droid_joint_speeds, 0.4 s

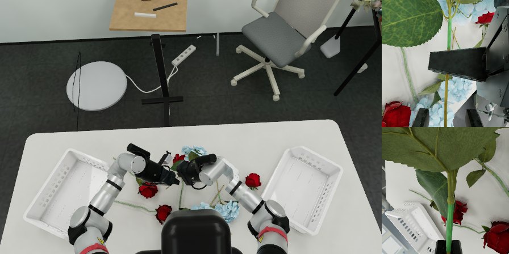R joints -58 -30 38 -80 -62 58 -2, 435 22 188, 20 58 -79, -67 -50 -54, 0. L joints -59 38 -33 -73 89 77 81, 391 55 216, -13 -65 -75, -25 -71 66, 36. Camera 44 -10 1417, 46 -2 -89, -4 -100 0

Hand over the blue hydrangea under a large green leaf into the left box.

[0.00, 0.00, 0.00, 0.00, 0.00, 0.00, 0.00, 1.00, 0.00, -0.03, -0.02, 0.02, -0.02, -0.02, 0.00, 0.59]
